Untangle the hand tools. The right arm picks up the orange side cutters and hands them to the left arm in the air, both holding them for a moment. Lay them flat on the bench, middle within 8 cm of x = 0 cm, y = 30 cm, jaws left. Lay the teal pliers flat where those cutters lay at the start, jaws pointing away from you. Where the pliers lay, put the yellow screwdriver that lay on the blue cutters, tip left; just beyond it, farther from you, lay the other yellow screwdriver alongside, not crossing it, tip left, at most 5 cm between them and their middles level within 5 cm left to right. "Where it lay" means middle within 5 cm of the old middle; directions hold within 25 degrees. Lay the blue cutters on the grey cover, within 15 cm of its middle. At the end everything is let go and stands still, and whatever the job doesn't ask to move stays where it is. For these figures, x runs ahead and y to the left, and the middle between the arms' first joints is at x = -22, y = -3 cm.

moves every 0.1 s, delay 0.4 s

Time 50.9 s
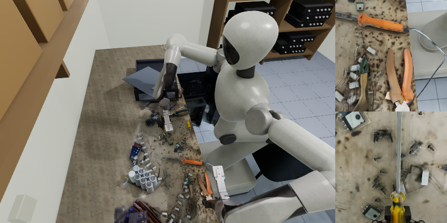C548 R495733425502600491403500477017e511630498 L548718313493590543599501514048e616615300

R534503518500502499490e509501520
R521502511e505495509
R519503512
R524504514500501500490
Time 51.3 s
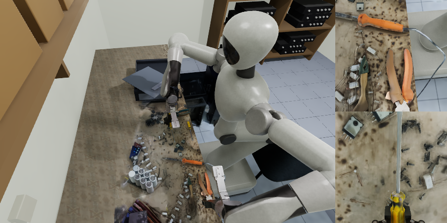C548 R505733431501600491402499479017e513631506 L548718313493590543599501514048e616615300

R530505517500502499490
R524508513
R518510510e502497503
R515511508500501499490e500493498
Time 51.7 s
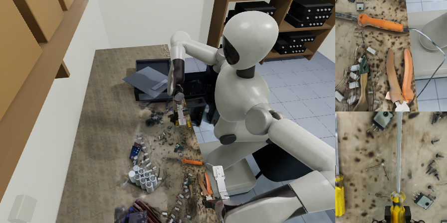C548 R515734436501600491402499480017e516631512 L548718313493590543599501514048e616615300

R508507507
R505507503
R503508502
R502509502
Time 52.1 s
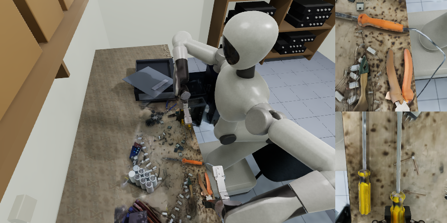C548 R524737441502599490402500482017e518633516 L548718313493590543599501514048e616615300

R501509501e497498494
R501507501e496496493
R500506501
R499507500
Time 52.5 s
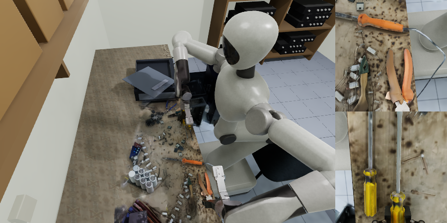C548 R526740442502600490402500483017e518633516 L548718313493590543599501514048e616615300

R500506500
R500503501
hold
hold
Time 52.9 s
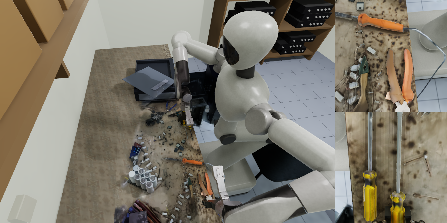C548 R526743442502600490402500483017e517633514 L548718313493590543599501514048e616615300

hold
R500501500500501500514
R500501500500501500513
R500500500500500500510
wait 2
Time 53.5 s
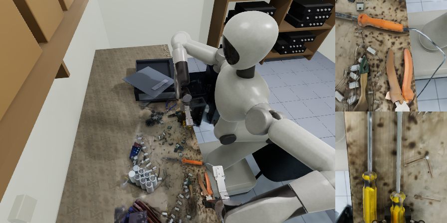C548 R526744442502600490402500483017e516634514 L548718313493590543599501514048e616615300

hold
hold
R500496500
R500492500
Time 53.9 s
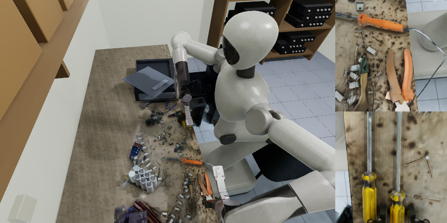C548 R526744442502600490401500483028e516634514 L548718313493590543599501514048e616615300

R499486503500502500500
R497483506500504500500
R492482512501507500500
R488483517501510500500
R484487523501514500500
R483492528501517500500
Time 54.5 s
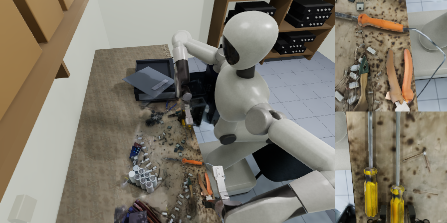C548 R526740444502600491401500485028e518632516 L548718313493590543599501514048e616615300

R482495531502518500500
R481496532502518500500e522498522
R481496532502518500500
R481495531502517500500
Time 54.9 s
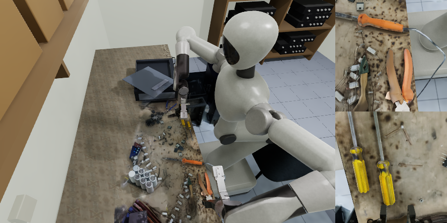C548 R521734451501600492400501501028e524629524 L548718313493590543599501514048e616615300

R488497518501510500500
R490498516501509500495
R490498519501511500500
R489498519501511500500
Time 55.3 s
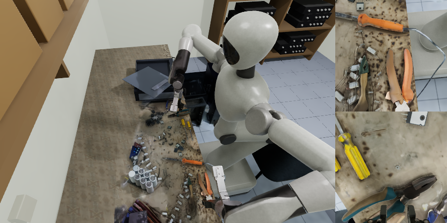C548 R515733463500600495403501523028e532629533 L548718313493590543599501514048e616615300

R493498511501506500500
R494499509501505500500
R495499509501506500500
R495499509500505500500
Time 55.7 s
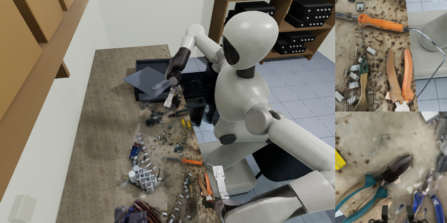C548 R509732472499600497408500540024e538630538 L548718313493590543599501514048e616615300

R495498507500504500500
R495499507501504500500
R497499504
R497499504500502500500
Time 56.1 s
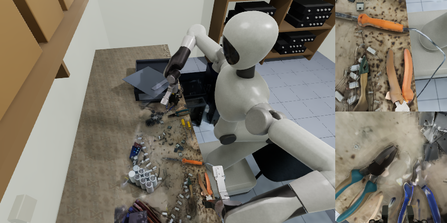C548 R507731476499600498412500547024e540631539 L548718313493590543599501514048e616615300

R497499506500503500500
R496499506500503500500
R498499503
hold
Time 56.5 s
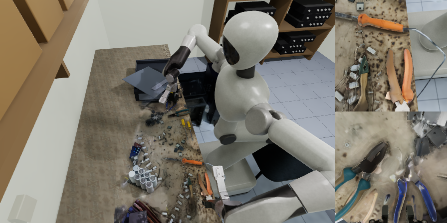C548 R506731478499600499414500551024e541631540 L548718313493590543599501514048e616615300

hold
hold
R500505500
R500509500
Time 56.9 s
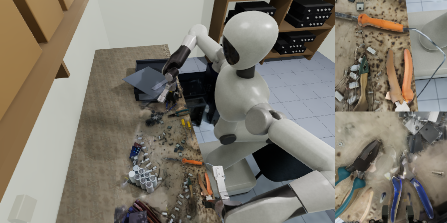C548 R504731480499600499416500554024e543632541 L548718313493590543599501514048e616615300

R500516501
R499521501
R501523502
R501523502
R501518501
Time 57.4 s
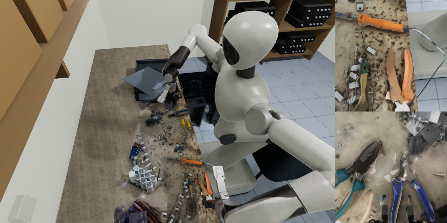C548 R504733479499600498416500554024e542632540 L548718313493590543599501514048e616615300

R501514501e496509498
R501509501e499509500
R502506501
R500502501501499500477
